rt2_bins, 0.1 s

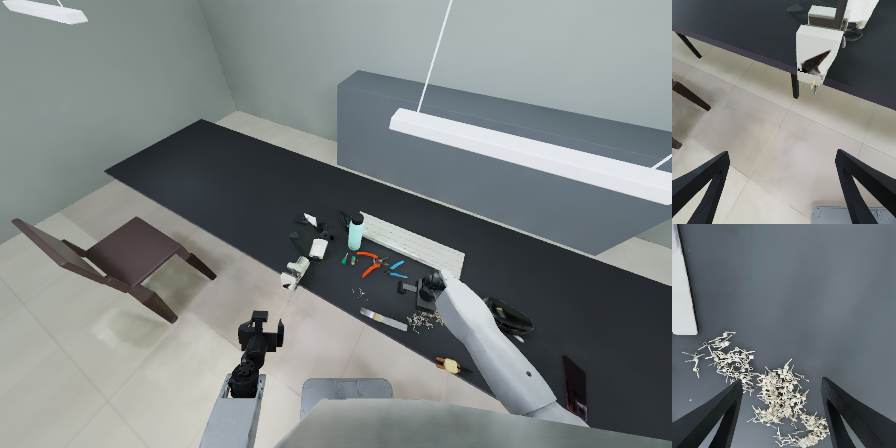R 419 -266 60, 1 1 -100, 96 -29 0, 63. L 328 299 136, 78 7 -62, -1 -99 -13, 89. Base. Camera 158 61 916, 60 0 -80, 0 -100 0

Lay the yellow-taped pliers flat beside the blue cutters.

0 112 122 127 128 128 128 74 128 128 128 128 128 128 2 128 128 128
